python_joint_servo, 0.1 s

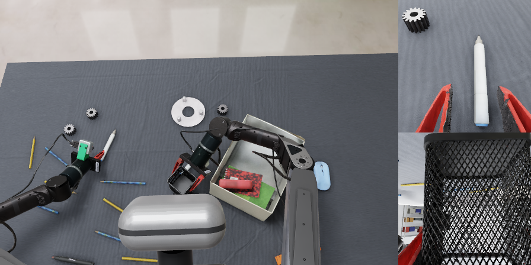R joints 22 161 -101 37 -72 92, 362 -3 119, -59 56 -58, -69 -73 0, 75. L joints -7 119 -71 -91 -32 103, 514 316 54, 76 -30 -57, -36 -93 0, 39. Camera 27 -46 1208, 43 -2 -90, -5 -100 0
right.servo_j([0.379, 2.809, -1.756, 0.654, -1.257, 1.601])
right.gripper.move(0.075)
left.servo_j([-0.123, 2.082, -1.233, -1.595, -0.550, 1.797])
left.gripper.move(0.039)

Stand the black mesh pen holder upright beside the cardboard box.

right.servo_j([0.356, 2.825, -1.750, 0.634, -1.237, 1.609])
right.gripper.move(0.041)
